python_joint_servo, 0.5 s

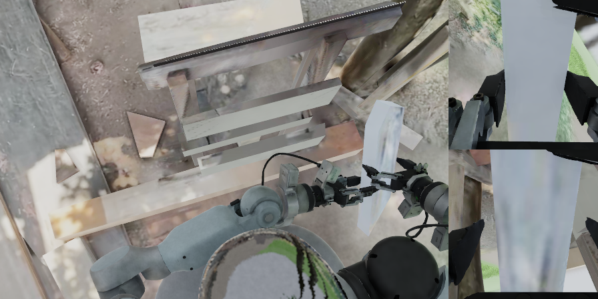R joints -163 61 91 139 -103 18 10, 192 -405 442, 65 9 -75, 13 96 23, 91. L joints 31 -82 54 -95 -77 19 0, 153 -378 404, -14 -96 -23, -65 -8 76, 50. Camera 122 25 1492, 22 -8 -97, -36 -93 0
right.servo_j([-2.838, 1.070, 1.587, 2.422, -1.800, 0.319, 0.171])
right.gripper.move(0.091)
left.servo_j([0.547, -1.423, 0.942, -1.659, -1.345, 0.337, -0.007])
left.gripper.move(0.050)

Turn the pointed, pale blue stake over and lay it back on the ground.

right.servo_j([-2.830, 1.152, 1.716, 2.171, -1.866, 0.356, 0.526])
right.gripper.move(0.092)
left.servo_j([0.548, -1.423, 0.942, -1.659, -1.345, 0.336, -0.007])
left.gripper.move(0.009)
